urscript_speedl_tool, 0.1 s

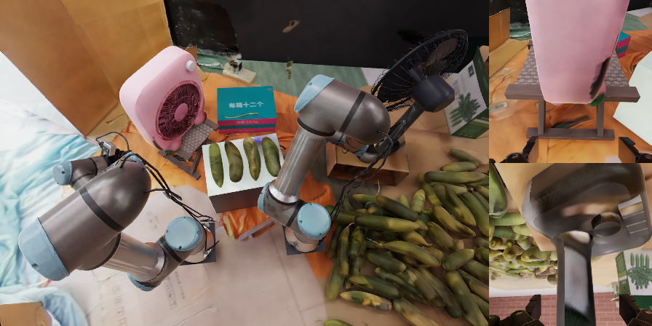R 590 928 630, 87 47 -15, 17 0 98, 87. L -483 930 517, 41 71 58, 83 -1 -56, 87. Camera 1249, -2 89 46, 100 2 0

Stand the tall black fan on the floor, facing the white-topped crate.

speedl(in_tool([-0.010, 0.001, 0.010, 0.00, 0.00, 0.00]), a=5) # right
rq_move(0) # right
speedl(in_tool([0.000, 0.000, 0.000, 0.00, 0.00, 0.00]), a=5) # left
rq_move(1) # left
